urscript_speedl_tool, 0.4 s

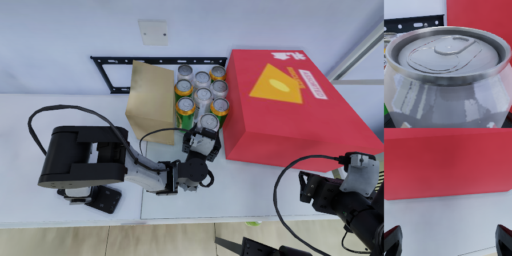R 334 447 97, 13 74 67, 98 0 -18, 85. L 79 550 273, 32 5 95, 95 2 -32, 66. Camera 693, 5 89 45, 100 -6 0

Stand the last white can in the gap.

speedl(in_tool([0.003, -0.001, -0.001, 0.01, 0.01, 0.01]), a=5) # right
rq_move(33) # right
speedl(in_tool([-0.001, 0.000, -0.001, 0.00, 0.00, -0.01]), a=5) # left
rq_move(189) # left
